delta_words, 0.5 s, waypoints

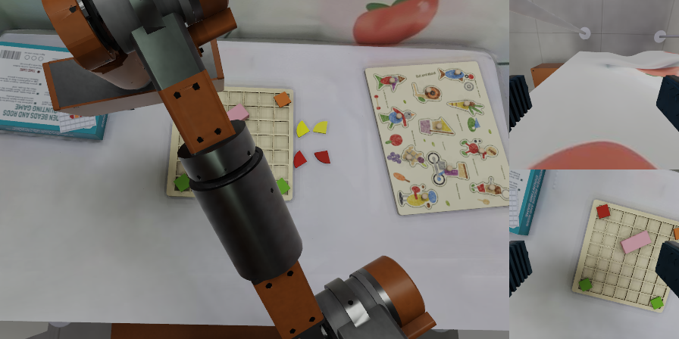R -114 462 217, -6 95 31, 98 0 21, 88. L -571 306 -68, -2 100 -1, 0 1 100, 88. Camera 656, 2 97 24, 100 -2 0

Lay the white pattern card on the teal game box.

R right 11 up 9 near 5 tipnear 1 cw 1 L up 2 away 2
